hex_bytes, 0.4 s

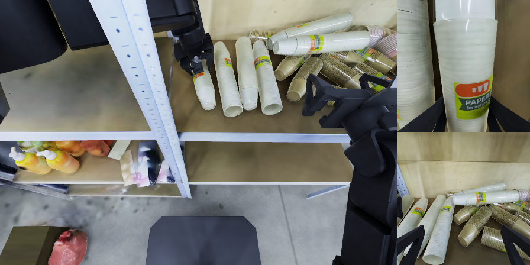R 266 244 253, 1 9 100, 100 -1 -1, 99. L 5 377 427, 25 97 -4, -96 24 -16, 45. Base. Camera 406, 0 87 49, 100 0 0

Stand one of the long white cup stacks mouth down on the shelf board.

80080080080080080001A7F57C0513B4493B5F59B78008007FC
